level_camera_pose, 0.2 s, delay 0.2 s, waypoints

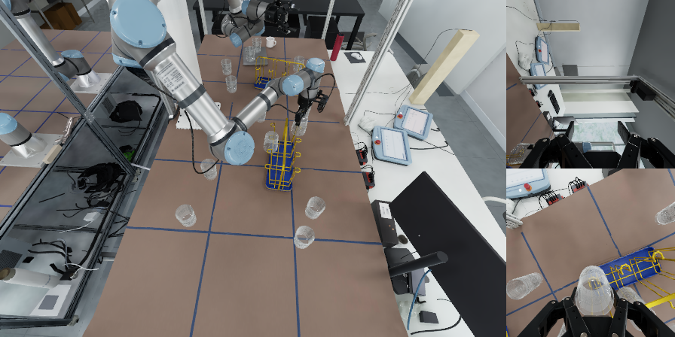R 262 787 859, 1 100 0, -51 0 -86, 71. L 229 456 1224, 83 0 -56, -1 -100 -2, 88. Camera 1004, 1 82 57, 100 -1 0
R565697465501600500449500414071 L557614556583500444499400498088

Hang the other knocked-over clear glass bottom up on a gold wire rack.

R565705465500600500449500414041 L554616552572500430499400499088
